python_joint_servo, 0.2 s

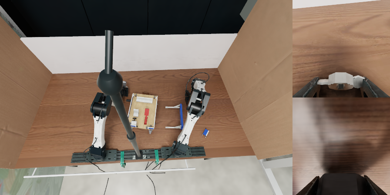R joints -24 133 102 -74 7 -26, 334 -422 24, -30 -1 -95, 5 -100 -1, 49. L joints -14 136 69 41 -1 0, 561 115 14, 88 -19 -44, -22 -98 0, 48. Camera -149 -35 1010, 51 -3 -86, -5 -100 0
right.servo_j([-0.419, 2.317, 1.776, -1.299, 0.125, -0.450])
right.gripper.move(0.049)
left.servo_j([-0.239, 2.365, 1.198, 0.715, -0.024, -0.007])
left.gripper.move(0.048)

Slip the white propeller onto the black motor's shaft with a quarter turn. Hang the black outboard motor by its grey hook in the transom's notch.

right.gripper.move(0.005)
left.servo_j([-0.237, 2.359, 1.193, 0.715, -0.022, -0.006])
left.gripper.move(0.003)
